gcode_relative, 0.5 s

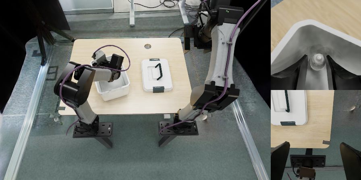R 280 -275 307, 47 1 -88, 0 -100 -1, 87. L 356 219 74, 64 68 -36, 73 -68 -1, 32. Camera -199 8 838, 47 -1 -88, -2 -100 0

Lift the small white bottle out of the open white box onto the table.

T2 G91 G1 X-0.3 Y0.3 Z-0.5 A-0.3 B0.1 C0.0 S9.8
